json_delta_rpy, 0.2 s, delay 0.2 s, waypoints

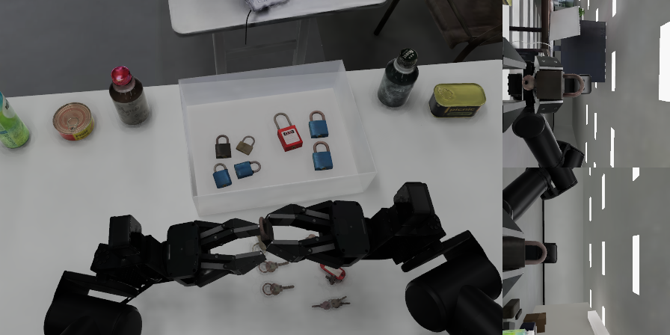R 387 -7 234, 3 97 26, 100 -3 0, 31. L 388 25 196, -3 -96 26, -100 3 0, 33. Camera 142 55 870, 48 -5 -88, -11 -99 0

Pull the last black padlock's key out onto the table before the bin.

{"right": {"rotation": {"roll": 0.5, "pitch": 0.1, "yaw": -0.1}, "grip": 0.18}, "left": {"position": {"x": -0.2, "y": -20.1, "z": 8.0}, "rotation": {"roll": -0.2, "pitch": 0.0, "yaw": -0.1}, "grip": 0.01}}
